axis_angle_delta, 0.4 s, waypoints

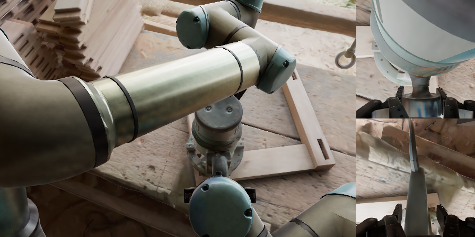R 250 -21 150, 34 -1 -94, -11 99 -5, 56. L 491 10 129, -28 17 -94, -10 97 21, 53. Camera 71 -1 768, 50 14 -85, 14 -99 -8

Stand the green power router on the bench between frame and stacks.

right position: 0.5 0.0 -1.2; rotation: 0.33 -0.94 0.01 13.8; gripper: 5.6
left position: 0.0 0.0 0.0; rotation: 0.30 -0.07 0.95 0.1; gripper: 1.2
